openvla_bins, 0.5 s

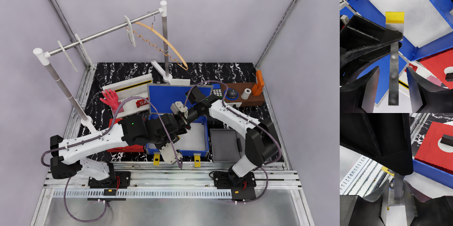R 5 90 824, -84 54 -3, -47 -71 53, 21. L -22 74 782, 38 17 91, -74 64 19, 43. Camera 947, 0 -50 -86

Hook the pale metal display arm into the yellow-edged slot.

128 128 128 128 129 128 25 128 128 128 128 128 128 128
